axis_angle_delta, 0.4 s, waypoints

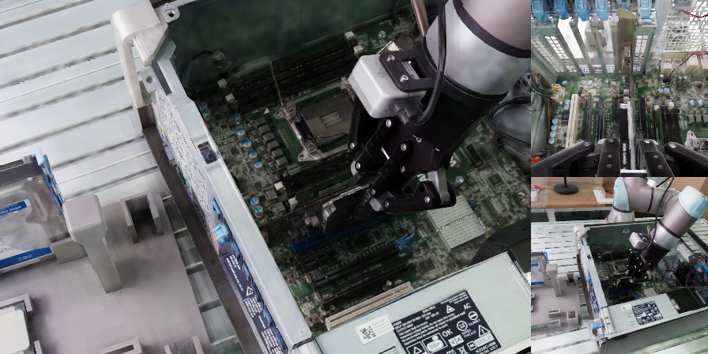R 455 -125 90, 4 -45 -89, -100 -2 -4, 16. Camera 746 -337 765, -45 19 -88, 38 92 0

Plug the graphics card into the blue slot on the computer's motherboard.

position: -0.1 -0.1 -0.3; rotation: 0.29 0.49 0.82 0.1; gripper: 0.0
